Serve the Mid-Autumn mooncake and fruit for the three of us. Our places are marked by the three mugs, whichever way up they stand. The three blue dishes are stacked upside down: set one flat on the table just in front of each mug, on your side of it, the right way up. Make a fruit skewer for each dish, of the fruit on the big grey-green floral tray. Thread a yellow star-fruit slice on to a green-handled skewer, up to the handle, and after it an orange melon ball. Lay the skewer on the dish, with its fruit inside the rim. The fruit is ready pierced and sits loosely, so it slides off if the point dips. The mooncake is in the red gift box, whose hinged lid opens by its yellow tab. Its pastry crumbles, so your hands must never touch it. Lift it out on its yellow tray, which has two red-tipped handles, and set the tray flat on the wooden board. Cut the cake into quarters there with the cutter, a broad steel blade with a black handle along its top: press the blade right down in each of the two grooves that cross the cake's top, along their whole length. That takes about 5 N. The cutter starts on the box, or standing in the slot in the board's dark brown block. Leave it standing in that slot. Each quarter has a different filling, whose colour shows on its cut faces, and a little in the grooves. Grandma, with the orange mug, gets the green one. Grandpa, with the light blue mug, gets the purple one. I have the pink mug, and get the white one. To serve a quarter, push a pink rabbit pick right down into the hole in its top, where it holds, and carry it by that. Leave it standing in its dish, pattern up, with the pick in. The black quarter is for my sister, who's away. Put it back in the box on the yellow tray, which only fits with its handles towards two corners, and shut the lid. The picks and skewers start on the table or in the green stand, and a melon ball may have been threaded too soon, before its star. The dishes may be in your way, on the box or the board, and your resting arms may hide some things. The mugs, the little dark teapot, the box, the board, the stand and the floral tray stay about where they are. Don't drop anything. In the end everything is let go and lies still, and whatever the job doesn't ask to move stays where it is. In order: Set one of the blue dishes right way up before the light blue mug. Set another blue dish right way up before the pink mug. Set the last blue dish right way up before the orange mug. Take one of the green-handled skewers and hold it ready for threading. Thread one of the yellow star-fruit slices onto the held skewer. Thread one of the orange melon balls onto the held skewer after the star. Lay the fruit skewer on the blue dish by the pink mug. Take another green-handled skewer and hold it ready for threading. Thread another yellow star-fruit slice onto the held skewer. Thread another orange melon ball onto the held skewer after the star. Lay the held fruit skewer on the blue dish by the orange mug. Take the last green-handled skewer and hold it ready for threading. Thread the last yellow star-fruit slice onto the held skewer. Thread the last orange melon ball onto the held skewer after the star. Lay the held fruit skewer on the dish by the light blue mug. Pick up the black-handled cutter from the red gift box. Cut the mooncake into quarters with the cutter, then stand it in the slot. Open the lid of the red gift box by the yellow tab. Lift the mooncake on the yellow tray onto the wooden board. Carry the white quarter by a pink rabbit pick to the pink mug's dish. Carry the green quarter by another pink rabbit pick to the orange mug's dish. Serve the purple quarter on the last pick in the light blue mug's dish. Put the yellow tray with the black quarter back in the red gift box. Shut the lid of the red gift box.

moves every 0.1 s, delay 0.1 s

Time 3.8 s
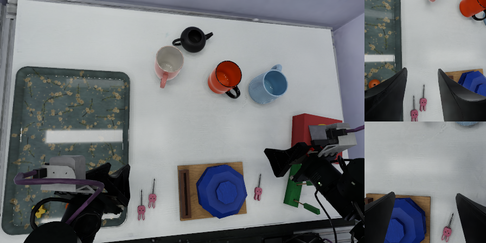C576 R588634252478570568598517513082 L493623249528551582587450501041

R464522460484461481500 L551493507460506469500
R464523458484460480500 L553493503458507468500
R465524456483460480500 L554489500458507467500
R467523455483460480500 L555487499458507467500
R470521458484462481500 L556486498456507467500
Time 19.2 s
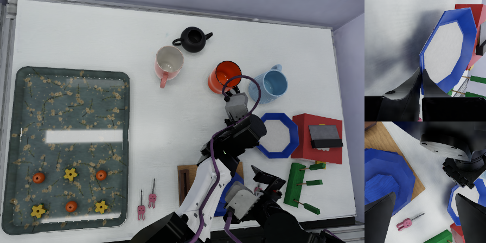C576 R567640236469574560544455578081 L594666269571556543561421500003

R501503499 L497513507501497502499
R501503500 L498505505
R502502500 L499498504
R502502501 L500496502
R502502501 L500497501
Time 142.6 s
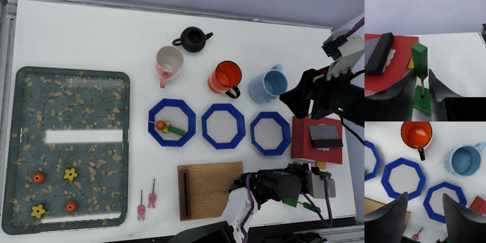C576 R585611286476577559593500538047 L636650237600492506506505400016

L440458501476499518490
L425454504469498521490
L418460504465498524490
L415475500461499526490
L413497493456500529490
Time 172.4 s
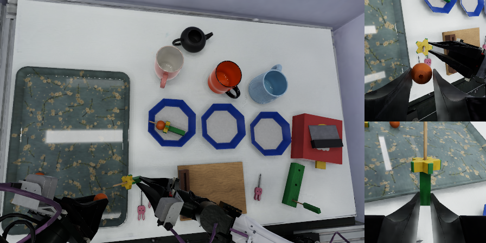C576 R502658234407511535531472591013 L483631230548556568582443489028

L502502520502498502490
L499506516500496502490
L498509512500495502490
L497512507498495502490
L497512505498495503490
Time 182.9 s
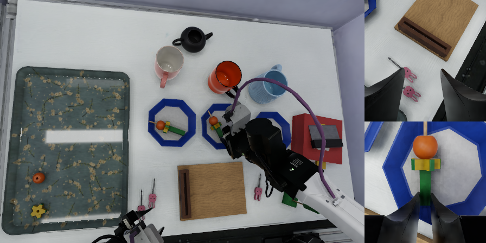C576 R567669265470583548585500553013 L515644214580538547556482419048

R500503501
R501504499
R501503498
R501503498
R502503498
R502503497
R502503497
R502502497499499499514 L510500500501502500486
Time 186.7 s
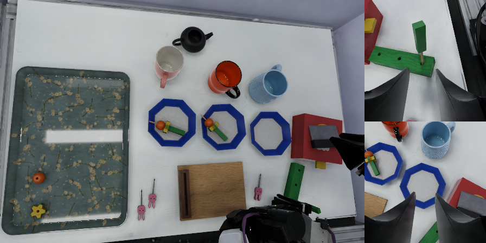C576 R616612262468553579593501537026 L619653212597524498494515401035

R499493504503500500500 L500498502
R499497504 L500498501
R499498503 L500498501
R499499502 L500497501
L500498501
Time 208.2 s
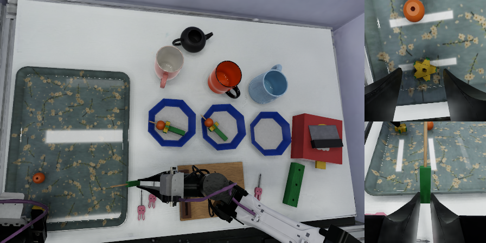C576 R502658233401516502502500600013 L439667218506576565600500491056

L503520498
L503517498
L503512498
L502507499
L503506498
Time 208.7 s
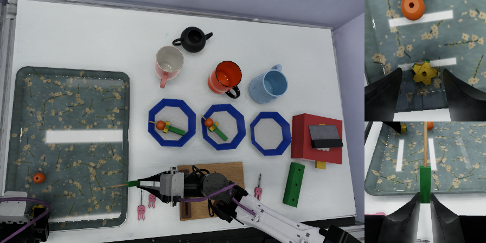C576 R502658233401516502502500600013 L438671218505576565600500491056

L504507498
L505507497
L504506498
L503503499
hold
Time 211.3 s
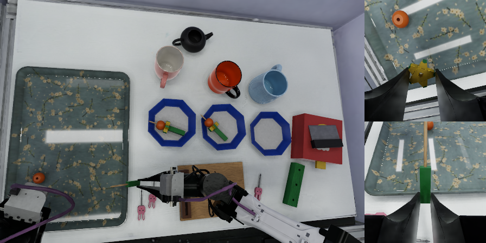C576 R502658233401516502502500600013 L448652219512586549594506466034

L561457505495482467490
L565458509497475460490
L569455514500472456490
L567453518502473457490
L563452519504475459490
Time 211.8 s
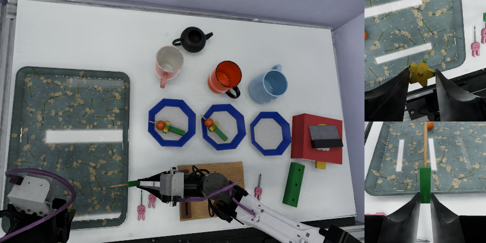C576 R502658233401516502502500600013 L469637224531578553595470488034

L549467517504480468490
L538482515503485477490
L523493512502491485490
L512499509500494490490
L503498508501496495490
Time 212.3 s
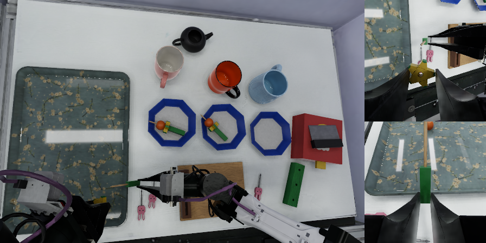C576 R502658233401516502502500600013 L483631227541567562585447503034

L501498507502498497490
L501499505
L501500504
L501500503
L501500502
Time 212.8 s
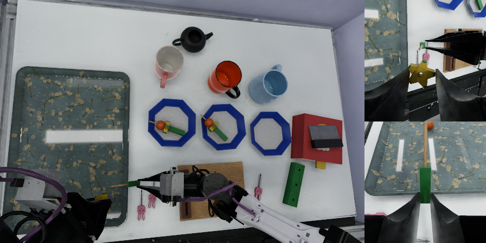C576 R502658233401516502502500600013 L483630229540566563583445505034

hold
hold
hold
hold
hold
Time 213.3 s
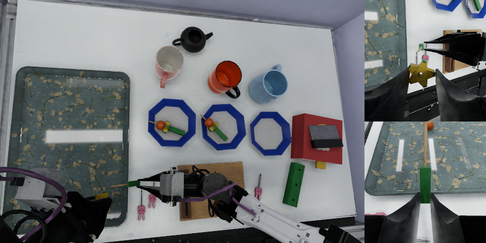C576 R502658233401516502502500600013 L483630229541565564583444503034

L499501506
L498503513499501499490
L497505519
L498506522
L501505517
L503503510
L504502505
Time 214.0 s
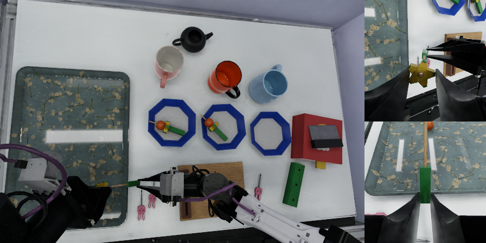C576 R502658233401516502502500600013 L483633235543566562582443503034

L503504502
L503505502
L502505502
L500503502
L498502502
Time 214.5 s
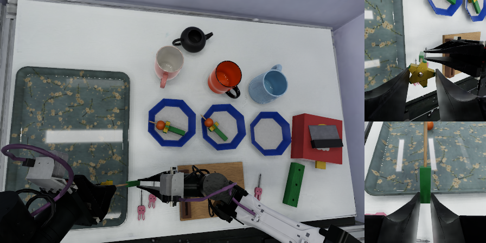C576 R502658233401516502502500600013 L485635235545564562581442502034

L497500502501498502490
L497501501501498502490
L497501501
L497501501
L497501501
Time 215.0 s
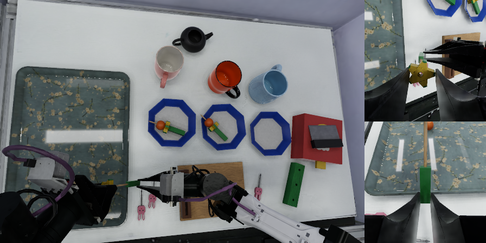C576 R502658233401516502502500600013 L485635235544564563581442502034

L497501501
hold
hold
hold
hold
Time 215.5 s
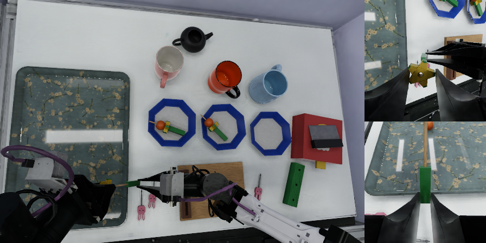C576 R502658233401516502502500600013 L485635236543565563582443503034

L502502500
L504505499
L508510499
L510514499
L511515501
L511516501
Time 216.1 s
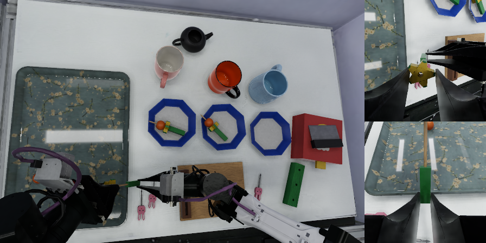C576 R502658233401516502502501600013 L487639235543565563582443502034

L512517501
L512517501
L511516502
L511515502
L507510502
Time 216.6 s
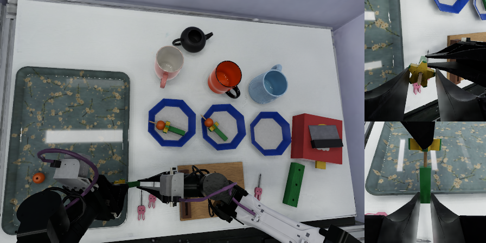C576 R502658232401515501501501600013 L492646235543565562583444502034

L503505502
L500500502
L500499502
hold
hold
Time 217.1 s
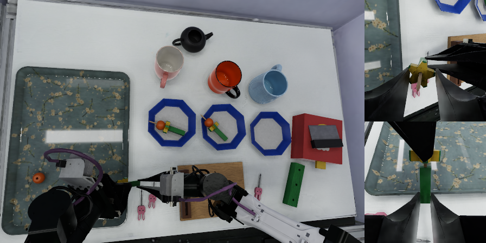C576 R502658233401516502502501600013 L493647235543565563582443503034

hold
hold
hold
L500500500500500500517
L500500500499500500517
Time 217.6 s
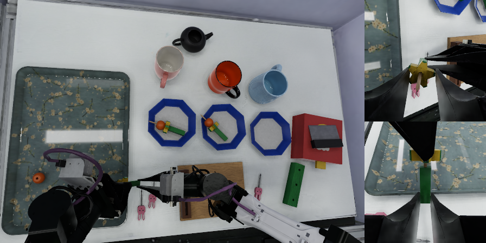C576 R502658233401516502502501600013 L493647235542565563582443503035

L500501500499500500515
hold
hold
hold
hold
hold
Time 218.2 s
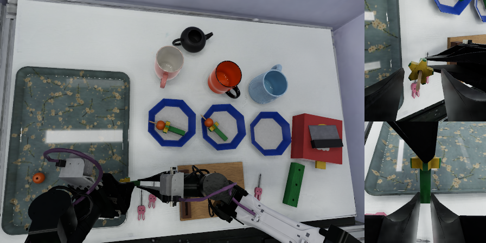C576 R502658233401516502502501600013 L493647235542565563582443503050

hold
L495493494
L491486487
L485476480
L481466476
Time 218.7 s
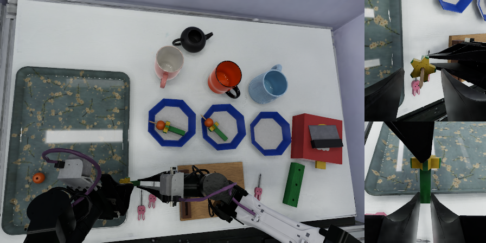C576 R502658233401516502502501600013 L491646233541566563582443506050

L479460477502504500500
L479461476499506500500
L467484483495508508500
L456506488493510516500
L445532496491510522500
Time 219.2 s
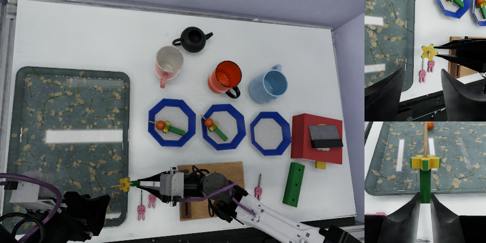C576 R502658233401516502502501600013 L476634230533567566586450508050

L438541501493510526500
L433541510500508530500
L429541517506507532500
L431541521509505531500
L433539523509504530500
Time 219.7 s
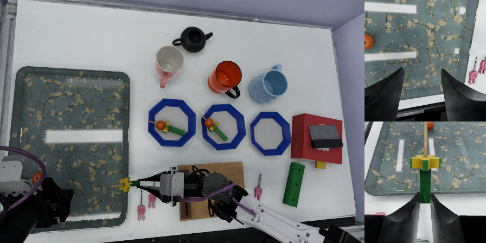C576 R502658233401516502502500600013 L454652232516579558597475507050

L443527522509503526500
L452518521509503522500
L467507515507502516500
L479502509505502511500
L488500504503502507500
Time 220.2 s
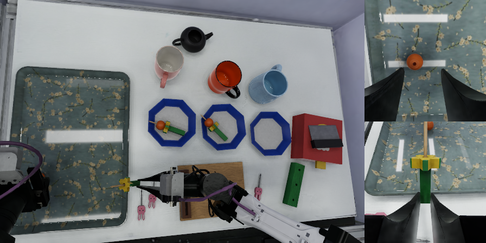C576 R502658233401516502502500600013 L439660238500577563600496504050

L493500501502501504500
L495502498
L497503497
L498502497
hold
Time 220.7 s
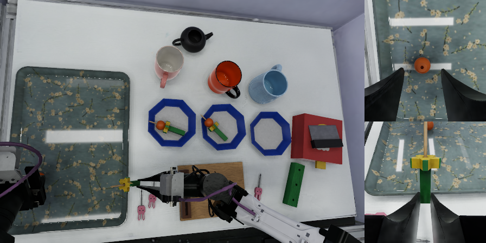C576 R502658233401516502502500600013 L438660238499577564600499504050

hold
hold
hold
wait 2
L500506500
L500512500
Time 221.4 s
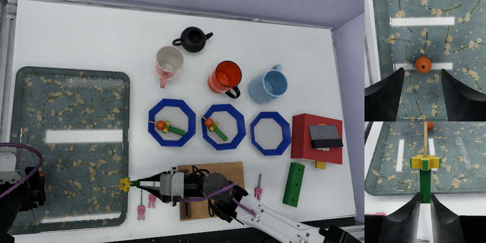C576 R502658233401516502502500600013 L438661238498576564600500503050

L499518500
L499520502
L498519503
L498517504
L498515504
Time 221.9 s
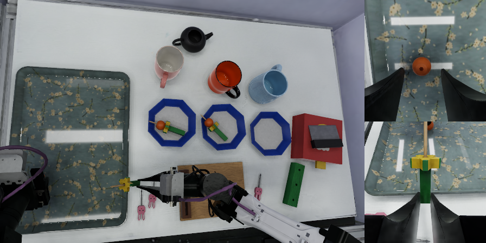C576 R502658233401516502502500600013 L438668237498577564600499503050

L498514504
L498511504
L499507503
L499503503
L499502502
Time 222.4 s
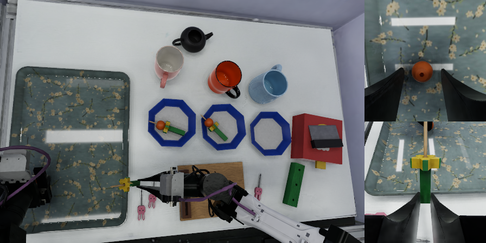C576 R502658233401516502502500600013 L438671238498576565600500503050

L500502501
L501503501
L501503500
hold
hold
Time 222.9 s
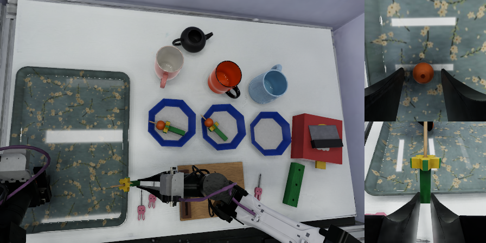C576 R502658233401515502502500600013 L437671238498576565600500504050

hold
hold
L501500501500501500466
L501499501500501500466
L501499501500501500476
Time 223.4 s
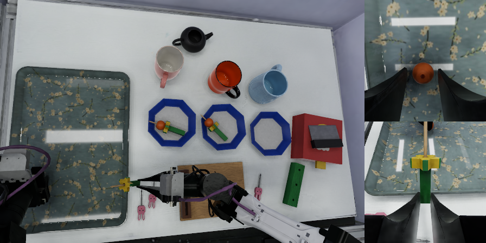C576 R502658233401515502502500600013 L437672238498576564600500503028

L500499501500500500489
L500499501500500500489
L500499501500500500489
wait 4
L500487500
L501475500
L513455497500500494490
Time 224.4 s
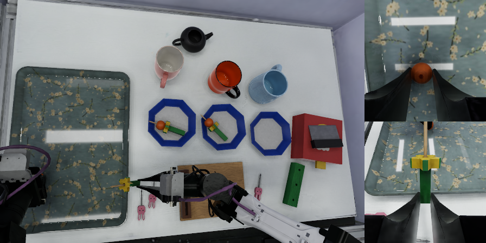C576 R502658233401515502502500600013 L437670238499577564600499503028

L526439493500500490490
L550434485499500480490
L571439478497501470490
L586447471494501463490
L591450468492500459490
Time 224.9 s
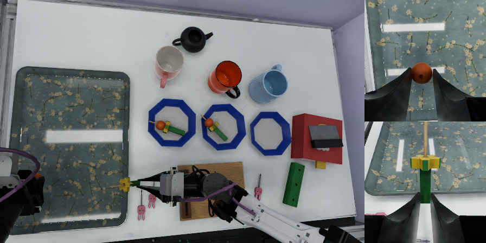C576 R502658233401515502502500600013 L449646238511573568599485500028

L589450469492500459490
L584449470492499461490
L568467475493498468490
L555485480493498476490
L535497486494497483490
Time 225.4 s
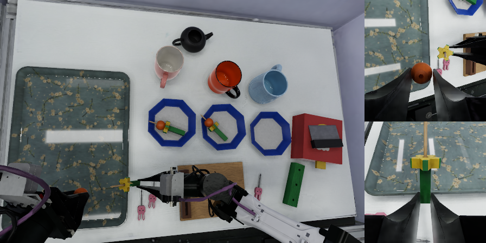C576 R502658233401515502502500600013 L476630231537566566588452498028

L521503490494497489490
L509503495495497492490
L506502496497498495490
L505503496497499496490
L505503496497499496490
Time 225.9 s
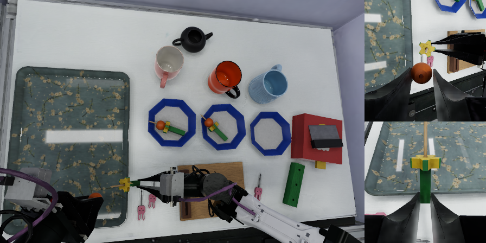C576 R502658233401515502502500600013 L480630230541565564584446502028

L505502497498500497490
L504502497
L503501497
L502500498
hold
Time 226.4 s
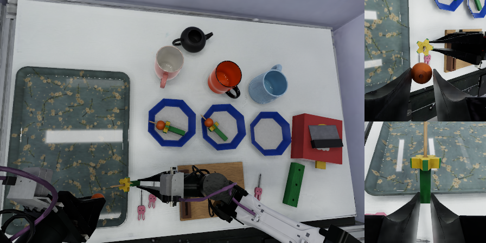C576 R502658233401515502502500600013 L481630229542565563582443503028

hold
hold
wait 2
L500500507
L501501514
L502502520
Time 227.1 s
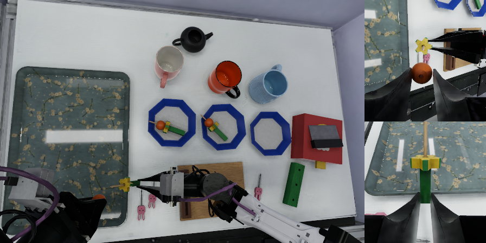C576 R502658233401515502502500600013 L482630229544565562582443502028

L499503525501499500490
L497505522501497501490
L496506517502497502490
L497507512502497503490
L497506509503497504490
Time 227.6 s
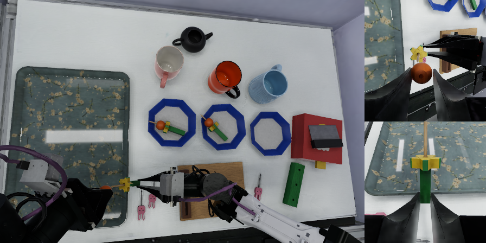C576 R502658233401515502502500600013 L485632233547565560580440502028

L496506508503497504490
L496506507503496504490
L494505507502496504490
L494503507502497504490
L493501508502497504490
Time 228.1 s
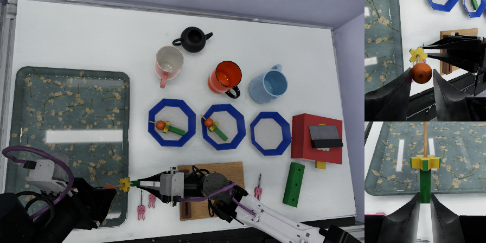C576 R502658233401515502502500600013 L486634233547565560580440502028

L493501508502497504490
L493501508502497504490
L492501508502497504490
L493501507502498503490
L495501505
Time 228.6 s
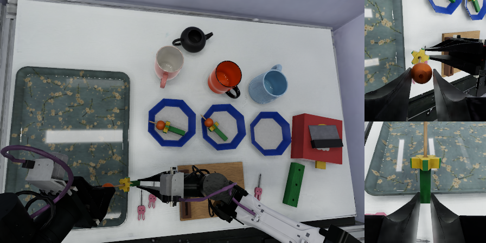C576 R502658233401515502502500600013 L485634235544565562582442503028

L497501503
L498501501
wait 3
L503503499
L505506499
L504506499
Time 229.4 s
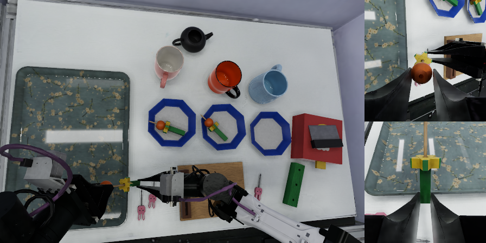C576 R502658233401515502502500600013 L484635235543565563582443503028

L503504499
L502499500
L502499499
L502499499
L502499499
L502499499
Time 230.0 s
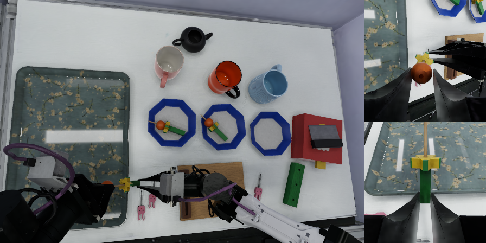C576 R502658233401516502502500600013 L485636235543565562582443503028

hold
hold
hold
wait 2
L502504500
L505507500
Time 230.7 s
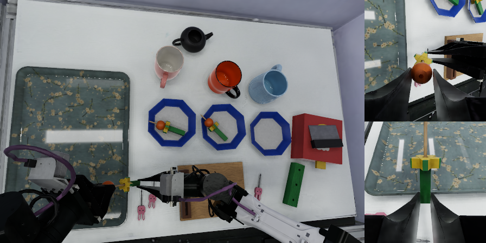C576 R502658233401516502502500600013 L485636235543565563582443503028

L509513500
L511516500
L513518500
L513518501
L508512501
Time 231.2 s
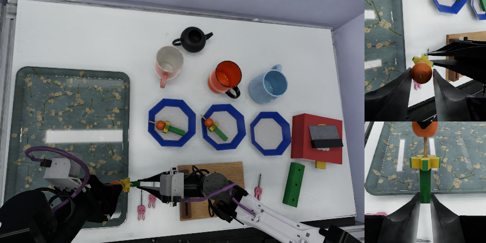C576 R502658232401516501501501600013 L490643234544565562583444502028

L504505502
L500500502
L499499502
hold
hold
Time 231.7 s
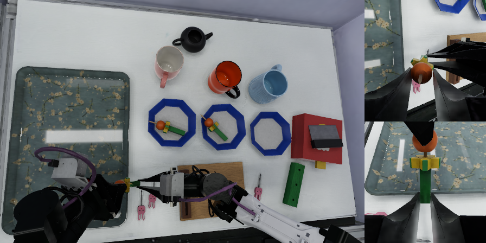C576 R502658232401516501502501600013 L491644235543565562582443503028

L500499501501499500525
L500499501500499500525
L500500500500500500522
L500500500
hold
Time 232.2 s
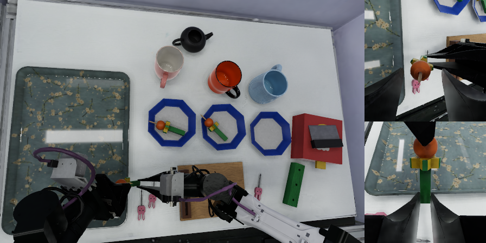C576 R502658233401516502502501600013 L491644235543565563582443503052

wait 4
L495493494
L490487487
L484476479
L481466474
R511497502499504499490 L495467474506508504500
R521494504498509497490 L509475475510515508500
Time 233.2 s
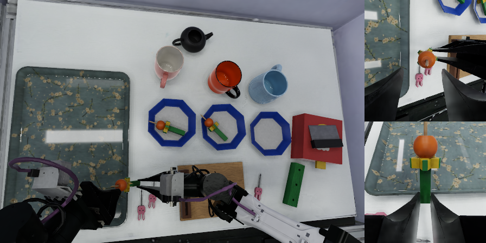C576 R502658233401516502502501600013 L483636231538565566583445506052

R544487507495517494490 L527489480513521513500
R560477512493524493490 L534496486516524517500
R576470519491532491490 L534502493518522519500
R585473524490537489490 L528507500519518520500
R591483524487539485490 L522506506521514520500
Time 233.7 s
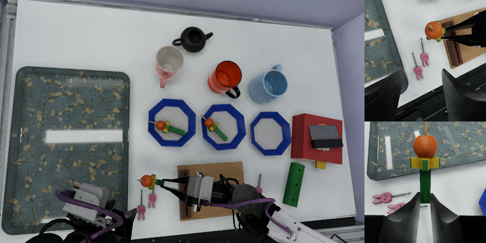C576 R523647235406522526528504596013 L498634224549560564587462469052

R595494522484539483490 L520504510523512520500
R598508522481538480490 L521502511525512521500
R602519520478537478490 L522500512527513521500
R603533520476534477490 L526499514530514522500
R602538520475531477490 L528499515532515523500
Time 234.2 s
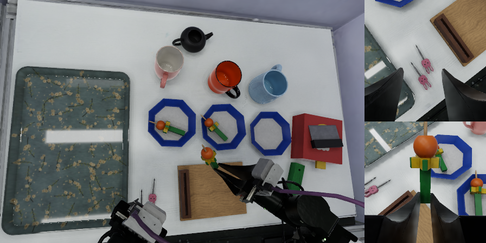C576 R558639246431540560568508573013 L511637222552556564580494440052

R597538522476527479490 L532499515534517524500
R592536522478522481490 L534497515536518525500
R584535521480518482490 L535496516537519524500
R578538520480514483490 L537494515538520524500
R558539513482508486490 L539493514538521524500
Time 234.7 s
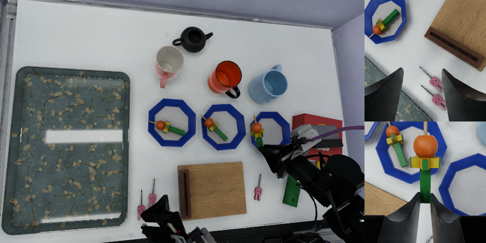C576 R594650259467566567591504541013 L527641222557551564551539424052

R543536508486504490490 L541492512538523523500
R522531502490500494490 L543491511537524523500
R511526501494498497490 L543492510537524523500
R504523500496498498490 L544489508537525522500
R501521500497497499490 L546489506537526522500
